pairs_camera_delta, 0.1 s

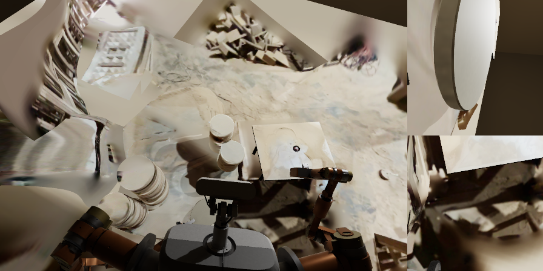R 518 210 1225, -1 19 98, 99 11 -1, 84. L -73 521 1340, 77 -38 52, 22 -61 -76, 84. Camera 1495, 2 -50 -87

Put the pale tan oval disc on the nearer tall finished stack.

L: position x=+5 y=-2 z=+1 rotation rx=-0.1 ry=+0.0 rz=+0.1
